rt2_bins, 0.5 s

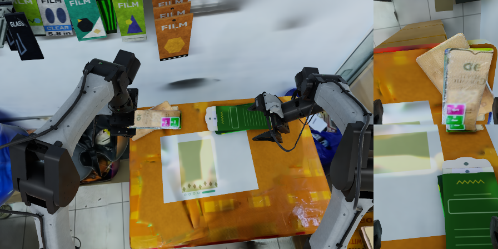R 390 -205 93, -4 78 -63, 100 3 -2, 98. L 401 174 100, 1 -2 -100, 100 1 1, 97. Camera 47 5 843, 41 0 -91, -1 -100 0

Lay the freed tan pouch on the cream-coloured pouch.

0 128 128 128 128 128 128 0 127 129 129 128 127 128 0
